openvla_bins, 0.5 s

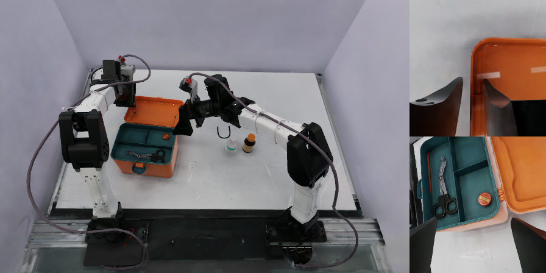R -88 -47 901, -92 12 38, 25 -57 79, 85. L -303 -135 1055, 7 -8 99, 100 6 -7, 24. Camera 940, 3 -52 -85

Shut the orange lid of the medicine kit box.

160 93 194 61 112 184 254 128 118 65 142 129 130 0
